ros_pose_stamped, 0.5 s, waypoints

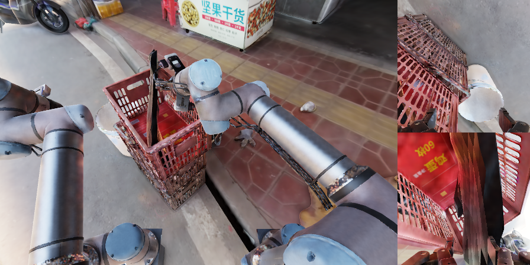R 476 161 679, 62 47 -62, -22 87 44, 52. L 374 513 609, 49 -3 -87, 4 100 -1, 87. Camera -112 32 1137, 63 2 -78, 1 -100 -2
right_pose: {position: {x: 0.4757, y: 0.1610, z: 0.6790}, orientation: {x: -0.025, y: 0.901, z: 0.252, w: 0.353}}
right_gripper: {position: 0.0519}
left_pose: {position: {x: 0.3737, y: 0.5131, z: 0.6089}, orientation: {x: 0.016, y: 0.967, z: -0.010, w: 0.253}}
left_gripper: {position: 0.0874}

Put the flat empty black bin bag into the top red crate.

right_pose: {position: {x: 0.4554, y: 0.1457, z: 0.6992}, orientation: {x: -0.025, y: 0.901, z: 0.252, w: 0.353}}
right_gripper: {position: 0.0701}
